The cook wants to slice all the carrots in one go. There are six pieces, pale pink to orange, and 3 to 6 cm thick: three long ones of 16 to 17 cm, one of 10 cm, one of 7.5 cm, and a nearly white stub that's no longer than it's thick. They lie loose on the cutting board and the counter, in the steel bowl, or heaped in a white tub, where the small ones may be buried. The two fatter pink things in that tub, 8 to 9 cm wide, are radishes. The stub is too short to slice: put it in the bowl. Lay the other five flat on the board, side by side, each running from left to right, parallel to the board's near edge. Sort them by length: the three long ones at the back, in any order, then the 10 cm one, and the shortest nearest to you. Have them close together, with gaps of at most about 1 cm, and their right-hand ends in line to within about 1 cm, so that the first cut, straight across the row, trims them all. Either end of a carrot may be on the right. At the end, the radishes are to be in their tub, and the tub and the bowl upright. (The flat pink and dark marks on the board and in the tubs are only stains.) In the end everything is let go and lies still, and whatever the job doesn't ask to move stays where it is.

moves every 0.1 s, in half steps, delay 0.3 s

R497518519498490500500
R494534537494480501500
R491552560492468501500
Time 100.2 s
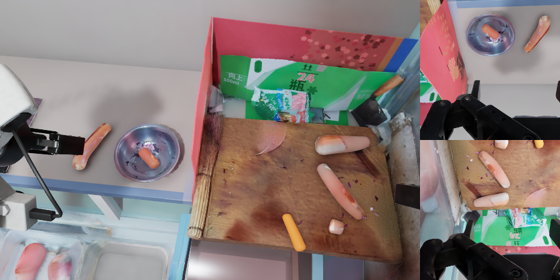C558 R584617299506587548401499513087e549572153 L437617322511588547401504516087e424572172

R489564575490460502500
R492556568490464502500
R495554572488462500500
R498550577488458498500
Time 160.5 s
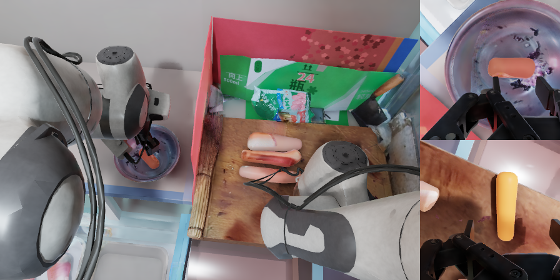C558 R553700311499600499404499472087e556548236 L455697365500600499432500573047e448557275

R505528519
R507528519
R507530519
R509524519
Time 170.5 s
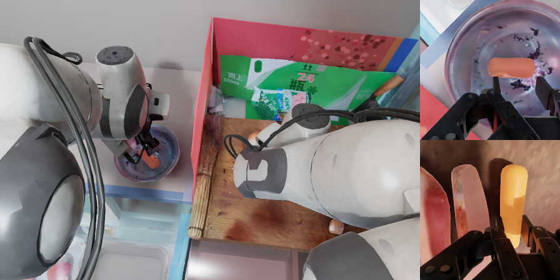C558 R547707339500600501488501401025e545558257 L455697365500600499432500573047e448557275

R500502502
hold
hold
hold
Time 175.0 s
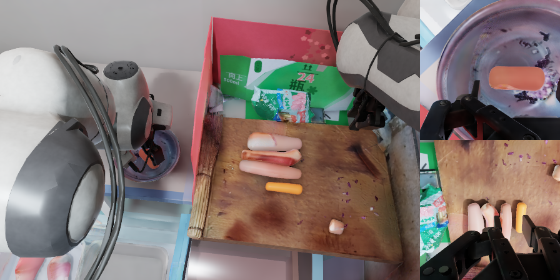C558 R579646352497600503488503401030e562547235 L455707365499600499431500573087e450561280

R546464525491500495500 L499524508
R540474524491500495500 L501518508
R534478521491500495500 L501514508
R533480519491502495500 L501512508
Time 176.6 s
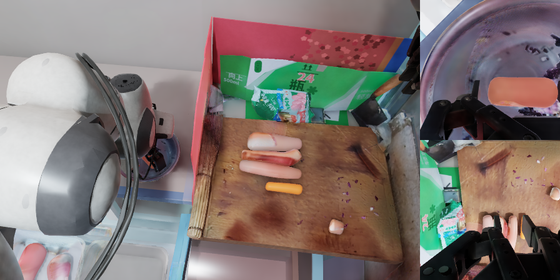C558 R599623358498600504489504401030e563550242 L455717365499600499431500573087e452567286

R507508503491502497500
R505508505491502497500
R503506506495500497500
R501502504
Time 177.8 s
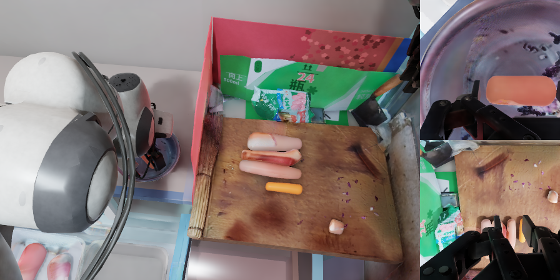C558 R600624359500600500489500401030e562551246 L455717366500600499432500573087e451567286

R499500494
R499500494 L500500500500500500460
R499500494 L500500500500500500460
R499500496 L500500500500500500460
R499500496 L500500500500500500460
L500500500500500500460
L500500500500500500460
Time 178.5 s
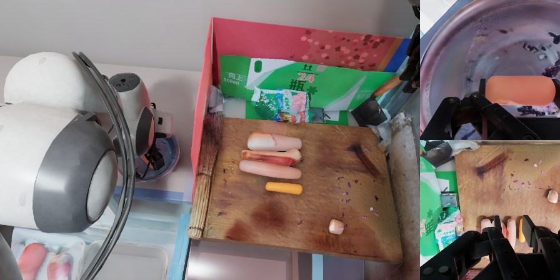C558 R600624359500600500489500401030e562551246 L455717366500600499432500573075e451567286

hold
hold
hold
hold
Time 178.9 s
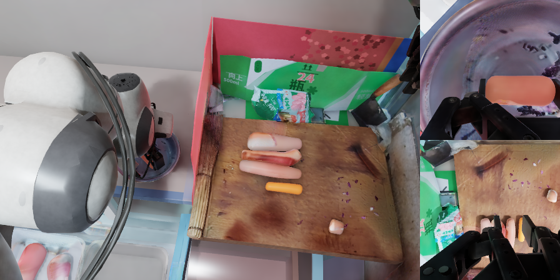C558 R600624359499600500489500401030e562551245 L455717366500600500432500573075e451567286

L500474500
L500448500
L502404498
L503366491
L507338483498496500490
L512324476498490500490
L517324467496486503490
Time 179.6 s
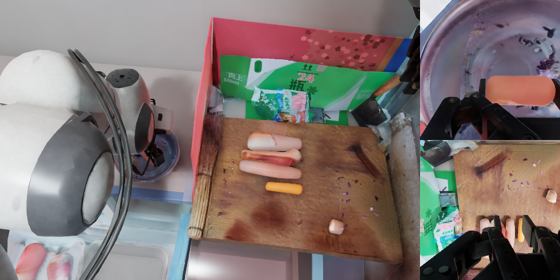C558 R600624359500600500489500401030e562551245 L455714367500600501432500573075e451566285

L520328460496484503490
L522334458497482505490
L522338460497480505490
L522340462497480505490
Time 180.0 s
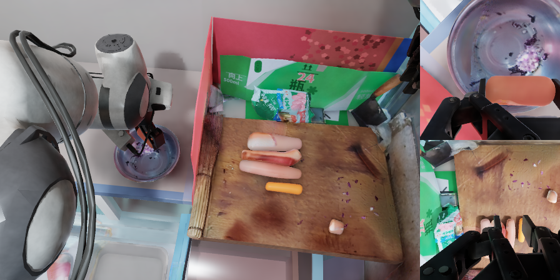C558 R600624359500600500489500401030e562551245 L459689368502600501431501572075e447555272

L523342464497480505490
L531348463497478505490
L539352462497478507490
L558364456497478507490
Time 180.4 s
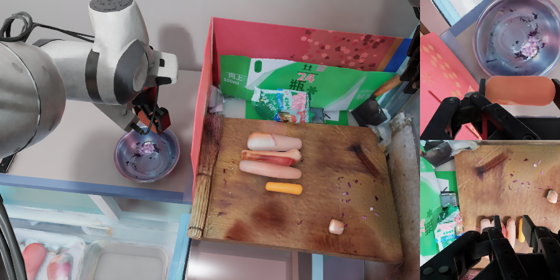C558 R600624359500600500489500401030e562551245 L463668366503600501426502567075e443549260

L573376452497478507490
L577404451497478507490
L574430454499480508490
L568448457499480508490
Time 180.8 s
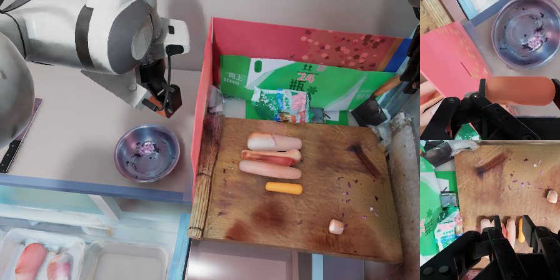C558 R600624359500600500489500401030e562551245 L473645361504600500420503560075e440546250

L542466469497484509490
L542476469497484509490
L548482468499484508490
L563486464499482508490
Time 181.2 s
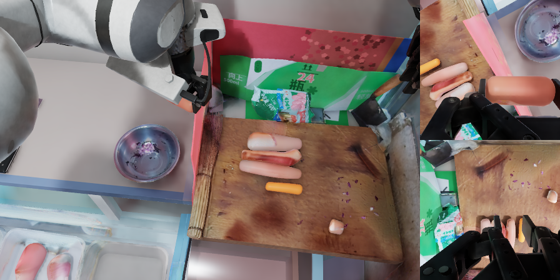C558 R600624359500600500489500401030e562551245 L487635356504600500416504554075e440546246

L548488470499486508490
L550494470499486508490
L553502474499484506490
L564510472499482506490
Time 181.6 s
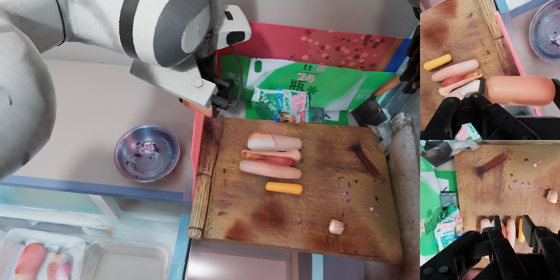C558 R600624359500600500489500401030e562551245 L497633351504600500413504550075e441546245

L550508480499484506490
L554518481501484506490
L558526485501484504490
L568536481503482504490
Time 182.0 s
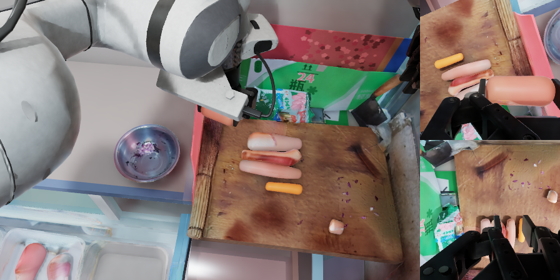C558 R600624359500600500489500401030e562551245 L505634347503600499411503546075e443546245

L553528488503484504490
L550538486503484504490
L549544488503484504490
L554554485503482504490
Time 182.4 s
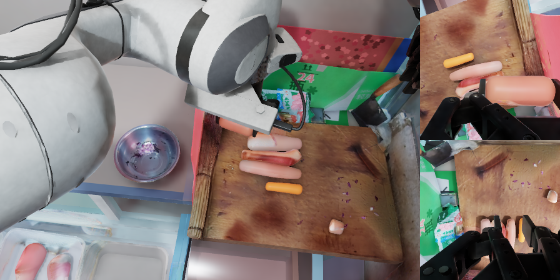C558 R600624359500600500489500401030e562551245 L516639342503600498409503541075e446547248

L541544488503486504490
L537552488503486504490
L535558488503484504490
L538570486505484503490
